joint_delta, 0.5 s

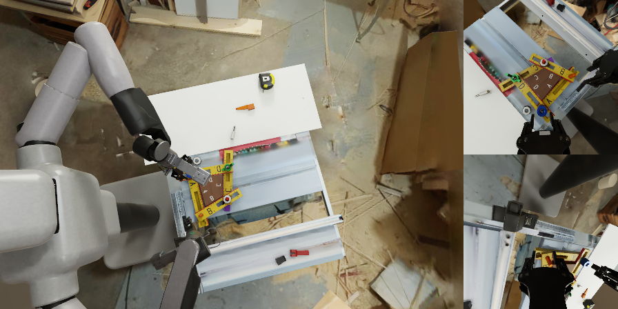R joints 105 49 -120 -114 -17 -42 47, 312 -107 59, -7 25 -97, -27 93 26, 44. L joints -103 47 114 -126 -136 44 46, 336 90 83, 20 -18 -96, -68 -73 -1, 41. Camera 460 -84 1135, 4 18 -98, 97 -23 0

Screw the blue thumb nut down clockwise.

R460499505511450494472501 L506499503502504498498501
